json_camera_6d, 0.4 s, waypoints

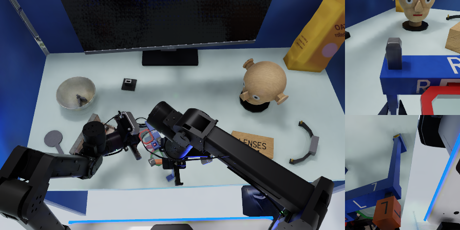R -15 125 704, -25 46 85, 9 89 -45, 12. L -82 46 841, 84 -32 44, 50 77 -40, 8. Camera 864, 0 -46 -89
{"right": {"position": [-0.015, 0.125, 0.704], "rotation": [0.964, 0.033, 0.263, 0.092, 0.889, -0.449], "gripper": 0.012}, "left": {"position": [-0.082, 0.046, 0.841], "rotation": [0.209, -0.555, -0.805, 0.498, 0.769, -0.401], "gripper": 0.008}}

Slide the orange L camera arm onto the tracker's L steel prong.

{"right": {"position": [-0.015, 0.128, 0.711], "rotation": [0.968, 0.033, 0.250, 0.085, 0.890, -0.448], "gripper": 0.000}, "left": {"position": [-0.082, 0.046, 0.842], "rotation": [0.214, -0.557, -0.802, 0.499, 0.768, -0.401], "gripper": 0.000}}
